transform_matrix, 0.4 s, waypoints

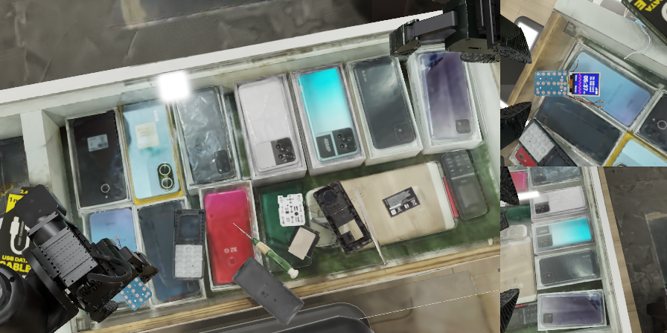R 454 -305 189, 10 22 -97, -17 -96 -24, 95. L 231 170 53, -15 -8 -99, 50 -87 0, 50. Camera 156 3 1054, 22 -5 -97, -20 -98 0
right matrix: 0.981 -0.165 0.103 0.454 -0.185 -0.958 0.221 -0.305 0.063 -0.236 -0.970 0.189; gripper: 0.095
left matrix: 0.853 0.502 -0.146 0.231 0.494 -0.865 -0.085 0.170 -0.169 0.000 -0.986 0.053; gripper: 0.050

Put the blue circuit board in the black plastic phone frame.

right matrix: 0.981 -0.165 0.104 0.454 -0.184 -0.958 0.220 -0.305 0.063 -0.235 -0.970 0.189
left matrix: 0.852 0.503 -0.145 0.245 0.496 -0.864 -0.084 0.176 -0.168 0.000 -0.986 0.023
